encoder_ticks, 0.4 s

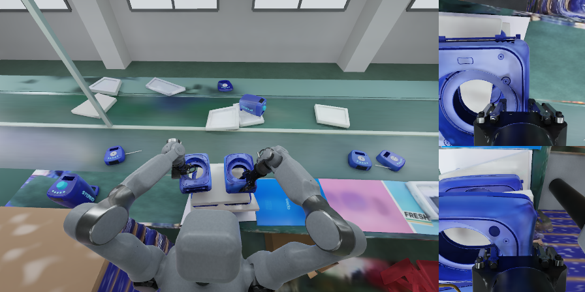R joints -74 -60 40 100 -90 0 71, 395 -147 324, -4 49 -87, -100 -6 0, 53. L joints 72 77 -49 -100 -29 -46 45, 462 170 327, 25 6 -97, -16 99 2, 34. Camera -64 -68 1191, 65 4 -76, 4 -100 -1
1208,1361,2502,3180,1020,2044,2855,53,2863,2925,1488,905,1717,1520,2558,34

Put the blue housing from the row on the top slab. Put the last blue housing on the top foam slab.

1193,1353,2519,3187,1020,2034,2846,31,2918,2894,1386,915,1685,1544,2628,14
